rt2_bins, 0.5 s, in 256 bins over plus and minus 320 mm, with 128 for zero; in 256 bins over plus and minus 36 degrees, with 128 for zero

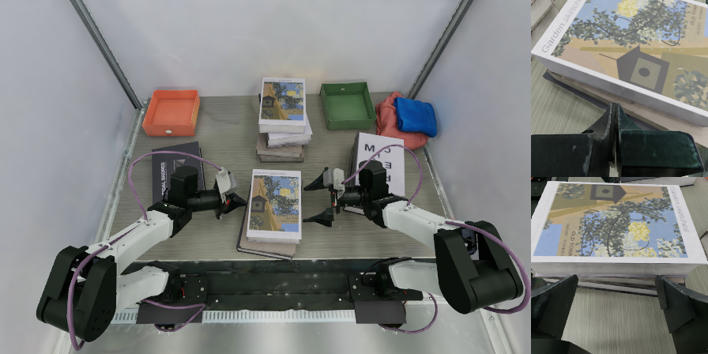R 224 -94 115, 8 97 -22, 100 -8 4, 93. L 232 101 109, 26 -89 -37, -96 -29 3, 0. Camera -112 24 853, 50 1 -87, -1 -100 -2

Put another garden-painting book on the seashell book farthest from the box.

0 128 128 128 128 128 127 0 128 128 128 129 128 129 255
